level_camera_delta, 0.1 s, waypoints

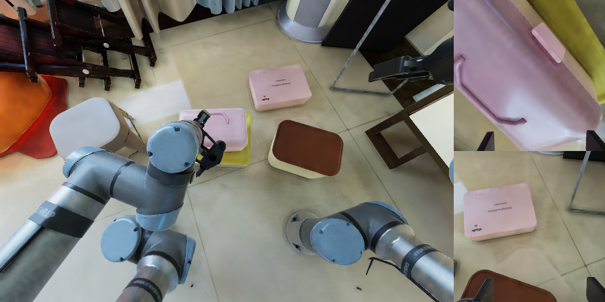R 374 332 289, 1 87 49, 100 -1 -1, 88. L -108 521 242, -9 87 49, -64 33 -70, 88. Camera 766, 0 95 31, 100 0 0

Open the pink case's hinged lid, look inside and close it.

L551533439507552530500
